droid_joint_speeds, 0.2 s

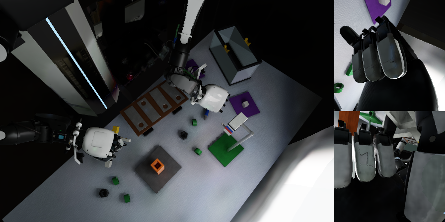R joints -61 -49 27 30 53 -101, 287 -99 79, -16 48 -86, -82 -55 -15, 34, tips 39 97 68, 40 39 73, 23 74 8, 39 72 -5, 53 72 -17. L joints 39 -64 52 -101 -74 148, 385 306 55, 4 -7 -100, 88 47 0, 39, tips 30 -104 72, 31 -40 76, 19 -74 9, 32 -73 -5, 47 -73 -20. Camera 541 -50 857, -27 23 -93, 65 76 0

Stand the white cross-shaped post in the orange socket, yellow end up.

[0.32, 0.10, 0.16, -0.01, -0.13, 0.75, 1.00, 0.000, 0.000, 0.000, 0.000, 0.000, 0.000, 0.000, 0.000, 0.000, 0.000, 0.000, 0.000, 0.000, 0.000, 0.000, 0.00, 0.00, 0.00, 0.00, 0.00, 0.00, 0.63, 0.000, 0.000, 0.000, 0.000, 0.000, 0.000, 0.000, 0.000, 0.000, 0.000, 0.000, 0.000, 0.000, 0.000, 0.000]
